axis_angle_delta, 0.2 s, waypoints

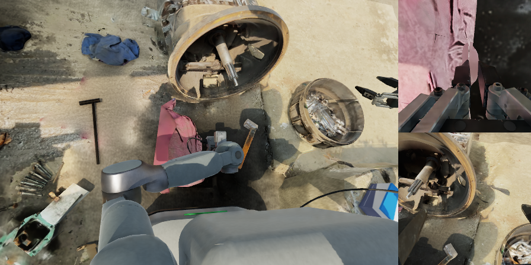R 419 -456 549, 75 30 -59, 37 -93 0, 101. L 269 -51 45, 13 6 -99, 2 -100 -6, 9. Camera 150 196 1028, 22 -23 -95, -6 -97 22

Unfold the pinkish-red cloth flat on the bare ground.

left position: 0.2 -0.3 -0.2; rotation: 0.96 -0.23 -0.18 0.5; gripper: 0.0
